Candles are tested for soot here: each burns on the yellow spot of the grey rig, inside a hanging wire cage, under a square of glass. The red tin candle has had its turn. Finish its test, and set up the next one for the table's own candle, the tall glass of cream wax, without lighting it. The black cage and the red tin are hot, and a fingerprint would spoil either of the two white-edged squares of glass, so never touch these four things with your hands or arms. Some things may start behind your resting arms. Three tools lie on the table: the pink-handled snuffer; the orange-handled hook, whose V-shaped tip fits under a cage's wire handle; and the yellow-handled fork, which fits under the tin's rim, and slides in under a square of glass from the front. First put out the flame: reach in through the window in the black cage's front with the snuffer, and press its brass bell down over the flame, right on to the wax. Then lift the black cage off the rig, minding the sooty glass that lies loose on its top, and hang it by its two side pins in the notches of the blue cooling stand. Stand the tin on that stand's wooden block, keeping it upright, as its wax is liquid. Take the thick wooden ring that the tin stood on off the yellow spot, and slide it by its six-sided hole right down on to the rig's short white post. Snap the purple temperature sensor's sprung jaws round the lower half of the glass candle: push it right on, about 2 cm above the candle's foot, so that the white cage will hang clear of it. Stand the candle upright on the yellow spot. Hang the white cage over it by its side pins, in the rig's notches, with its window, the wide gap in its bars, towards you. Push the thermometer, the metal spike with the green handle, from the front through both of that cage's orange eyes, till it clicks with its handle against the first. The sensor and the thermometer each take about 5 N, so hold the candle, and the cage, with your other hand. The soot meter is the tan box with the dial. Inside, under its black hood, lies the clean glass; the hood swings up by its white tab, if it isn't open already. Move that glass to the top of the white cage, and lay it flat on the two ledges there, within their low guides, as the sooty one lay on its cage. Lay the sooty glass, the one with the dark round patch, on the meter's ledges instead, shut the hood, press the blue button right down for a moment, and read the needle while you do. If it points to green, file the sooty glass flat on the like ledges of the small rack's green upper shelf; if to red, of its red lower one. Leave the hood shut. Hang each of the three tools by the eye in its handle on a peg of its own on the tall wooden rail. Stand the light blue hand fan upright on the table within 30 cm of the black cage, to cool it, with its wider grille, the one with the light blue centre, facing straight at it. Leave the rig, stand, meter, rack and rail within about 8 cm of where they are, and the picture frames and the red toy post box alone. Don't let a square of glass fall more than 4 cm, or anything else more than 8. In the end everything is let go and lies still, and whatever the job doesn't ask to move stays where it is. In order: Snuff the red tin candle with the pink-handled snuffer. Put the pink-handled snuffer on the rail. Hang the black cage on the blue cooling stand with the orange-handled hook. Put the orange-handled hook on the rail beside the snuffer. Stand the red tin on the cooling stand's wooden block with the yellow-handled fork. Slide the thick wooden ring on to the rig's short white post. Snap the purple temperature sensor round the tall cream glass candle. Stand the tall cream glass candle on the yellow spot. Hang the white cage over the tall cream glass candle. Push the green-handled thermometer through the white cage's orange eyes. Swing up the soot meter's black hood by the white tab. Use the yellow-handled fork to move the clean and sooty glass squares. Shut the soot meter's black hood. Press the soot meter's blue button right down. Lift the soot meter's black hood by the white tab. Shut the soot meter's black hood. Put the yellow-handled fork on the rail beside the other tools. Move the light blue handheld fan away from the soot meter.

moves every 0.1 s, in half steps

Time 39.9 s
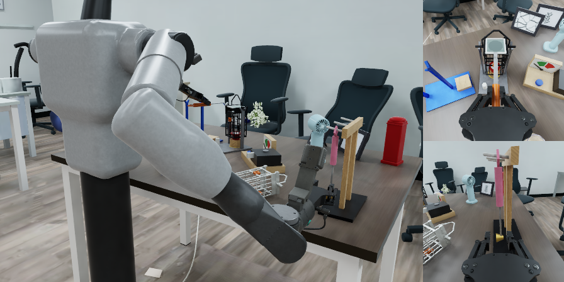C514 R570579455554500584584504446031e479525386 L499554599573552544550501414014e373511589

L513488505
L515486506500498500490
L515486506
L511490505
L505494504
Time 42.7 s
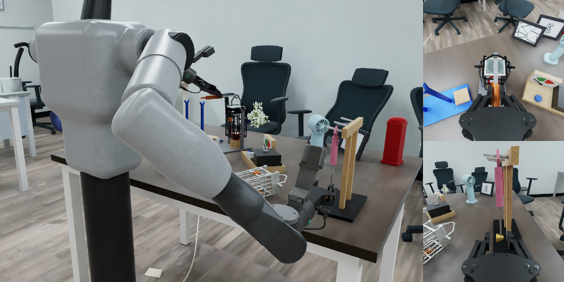C514 R570579455554500584584504446031e479525386 L510547605572553544552500415014e383509591

L500482500e498504499
L500484500e498506499
L500486500
L501478498
L500472500
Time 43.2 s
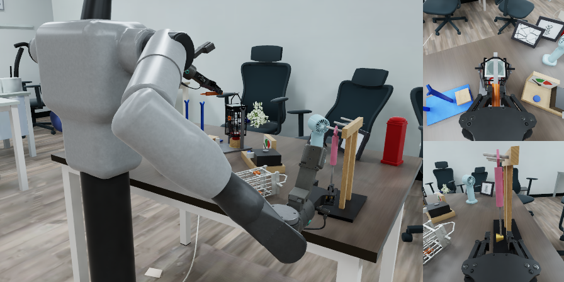C514 R570579455554500584584504446031e479525386 L510543606572553544552500415014e383509591

L503470499
L502474501
L503480499
L500486500
L500492500
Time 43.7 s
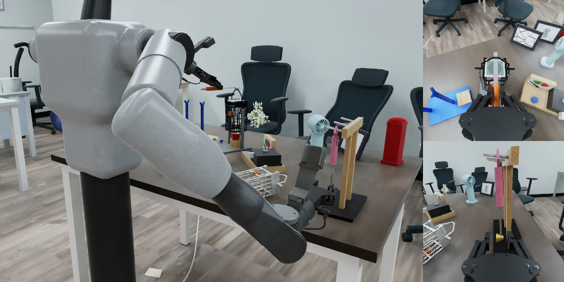C514 R570579455554500584584504446031e479525386 L510539606572553544552500415014e384507591

L500494500
L500496500
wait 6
L498498499
L494500498
L487500495
L482500490
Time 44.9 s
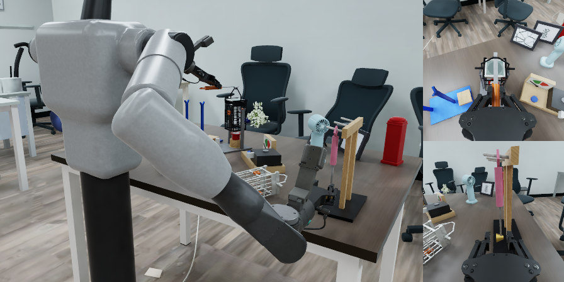C514 R570579455554500584584504446031e479525386 L509538605572552545552501415014e382507591

L476502485
L471504481
L464504478
L458502476
L451502482500498500490
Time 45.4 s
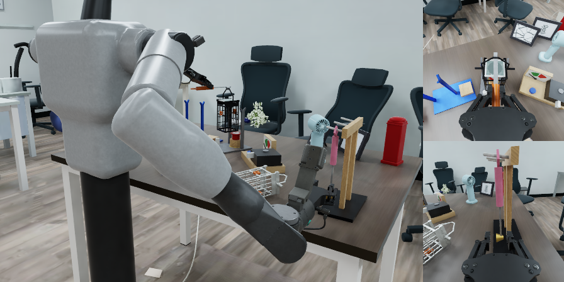C514 R570579455554500584584504446031e479525386 L500538600572552545552501415014e374507590

L449504487500496500490
L444506498500492500490e454514490
L440506508500490500490e453516489
L438506519498486499490
L435506527497484501490
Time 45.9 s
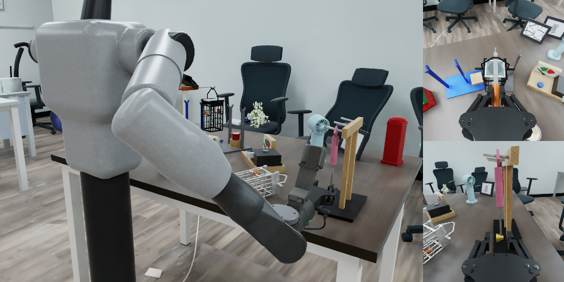C514 R570579455554500584584504446031e479525386 L485538602568552552560501420014e363509587

L461506516499490502490
L463504521500490500490
L449506533500486500490
L454506533500486500490
L455506531500486500490
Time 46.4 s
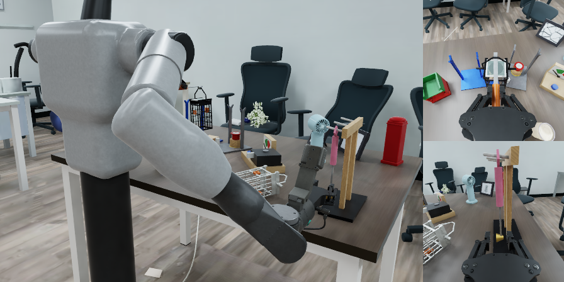C514 R570579455554500584584504446031e479525386 L474539609562552559569501427014e354508584

L449506533499484502490
L458506528499488502490
L468504519500490500490
L471504518500490500490
L473506517500492500490
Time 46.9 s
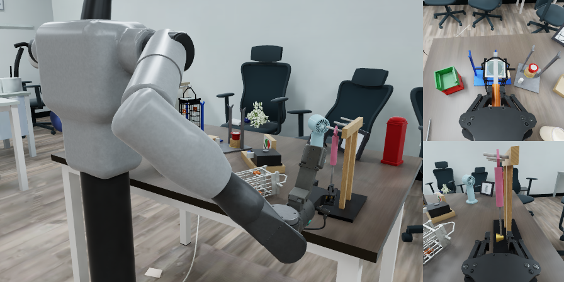C514 R570579455554500584584504446031e479525386 L465539615555552565576501435014e349507582

L479504513
L483504510497496501490
L485504509
L487502510500496500490
L487502510
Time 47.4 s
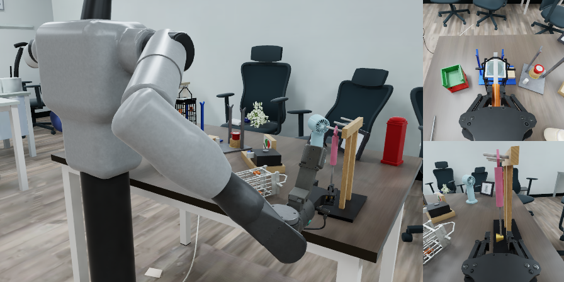C514 R570579455554500584584504446031e479525386 L461540618553552567578501438014e346507580

L489504506500496500490
L489506506
L491504505499498502490
L492504503
L497504501
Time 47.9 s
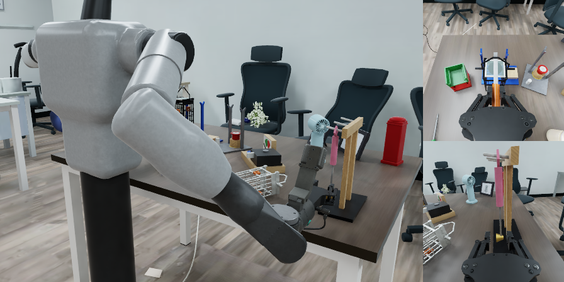C514 R570579455554500584584504446032e479525386 L459540619551552568580501439014e345507579

hold
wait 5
L501502503
L502502505
L509502510
L513502514
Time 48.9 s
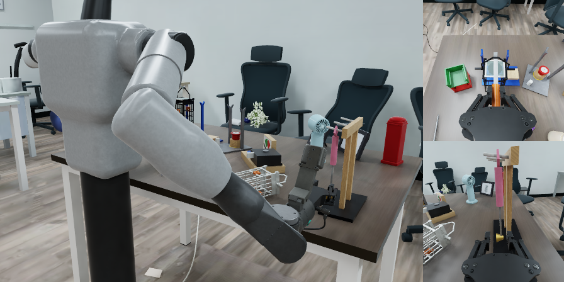C514 R570579455554500584584504446032e479525386 L460540621551552568580501440014e346507580

L519502523
L523500529
L524500532
L525500532
L525500532
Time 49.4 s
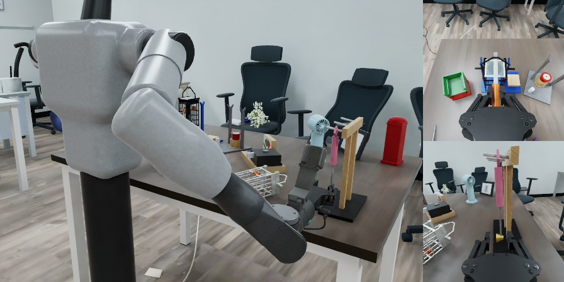C514 R570579455554500584584504446032e479525386 L465541628551552568580501439014e351508583

L524500530
L521504526
L519506523
L513512514
L509516510
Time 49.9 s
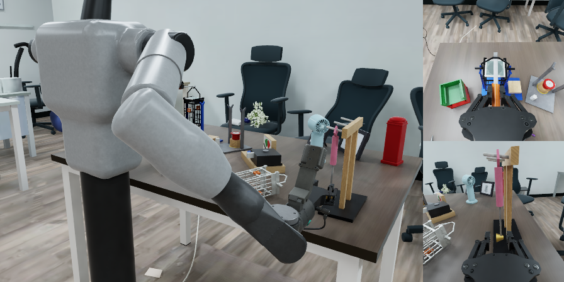C514 R570579455554500584584504446032e479525386 L469542634551552568580501439014e355509585

L505520504
L502520501
L502520496
L501520498
L501520498
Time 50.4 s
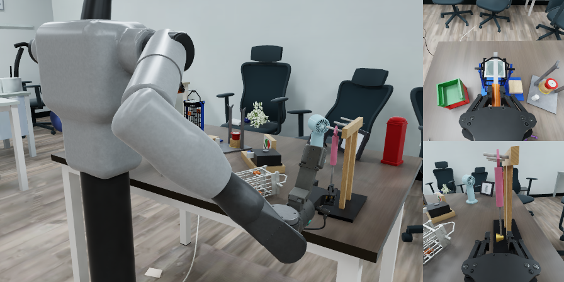C514 R570579455554500584584504446032e479525386 L470546635551552569580501439014e356510585

L501522498
L502520496
L502518496
L502518496
L501516498e499514497
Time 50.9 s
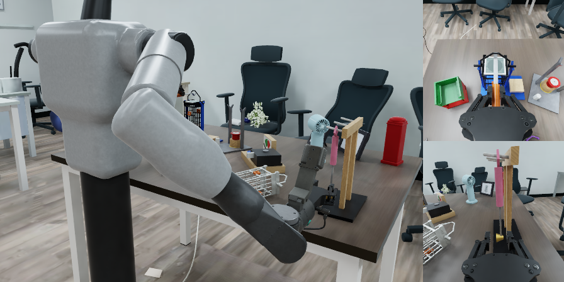C514 R570579455554500584584504446032e479525386 L470550635551552569580501440014e356511585

L501512498e499514497
L501510498
L501506498
L502504496
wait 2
L499502493
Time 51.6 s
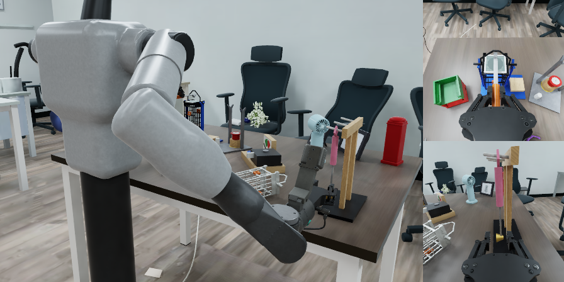C514 R570579455554500584584504446032e479525386 L470551634551552568580501439014e355513584

L494502489
L484500476
L477500467
L487496453497504497490
L499492452493508495490
